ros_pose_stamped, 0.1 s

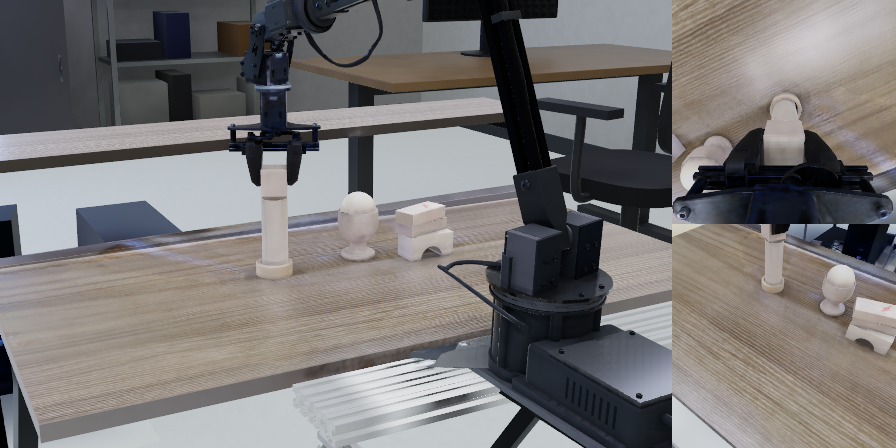R 360 85 118, 0 0 -100, 45 89 0, 28. Camera -542 491 345, 85 -45 -28, -47 -88 0
pose: {position: {x: 0.3595, y: 0.0855, z: 0.1183}, orientation: {x: 0.231, y: 0.973, z: 0.000, w: 0.000}}
gripper: {position: 0.0284}

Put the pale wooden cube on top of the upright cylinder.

pose: {position: {x: 0.3637, y: 0.0813, z: 0.1160}, orientation: {x: 0.238, y: 0.971, z: 0.000, w: 0.000}}
gripper: {position: 0.0214}
